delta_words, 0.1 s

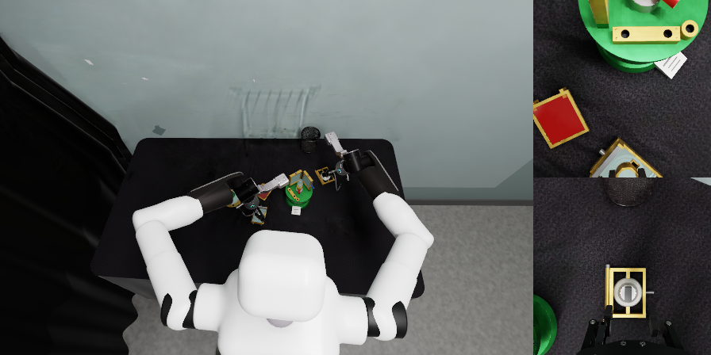R 268 1186 707, -16 90 40, 93 0 37, 40. L -38 1223 532, 17 98 10, 51 0 -86, 27. Camera 1249, 0 87 50, 100 0 0

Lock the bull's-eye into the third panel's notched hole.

R right 0 tipaway 0 L tipaway 0 open 13
